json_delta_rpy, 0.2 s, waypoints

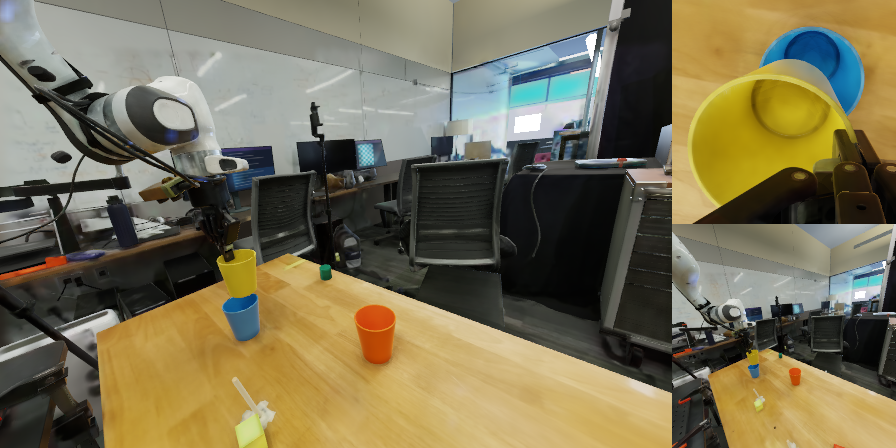R 491 174 192, 3 -9 -100, -24 97 -9, 4. Camera 361 -370 381, 61 74 -28, 75 -65 -10

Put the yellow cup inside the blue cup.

{"arm": {"position": {"x": -4.3, "y": 9.1, "z": -3.3}, "rotation": {"roll": -1.5, "pitch": 0.0, "yaw": -1.0}, "grip": 0.00}}
